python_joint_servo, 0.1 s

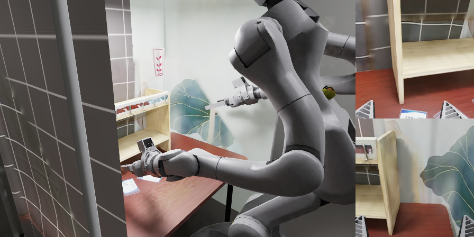R joints -128 4 8 -162 5 -17 6, 329 -267 312, 92 -2 -40, -3 -100 -1, 119. L joints 94 12 -12 -127 -7 19 -22, 438 225 155, 85 -29 -45, -33 -94 0, 83. Camera -203 809 668, 54 -77 -34, -82 -58 0
right.servo_j([-2.239, 0.066, 0.139, -2.833, 0.091, -0.301, 0.096])
right.gripper.move(0.119)
left.servo_j([1.638, 0.213, -0.203, -2.209, -0.126, 0.332, -0.376])
left.gripper.move(0.083)

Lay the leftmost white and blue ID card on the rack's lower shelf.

left.servo_j([1.547, 0.257, -0.179, -2.054, -0.121, 0.272, -0.429])
left.gripper.move(0.079)
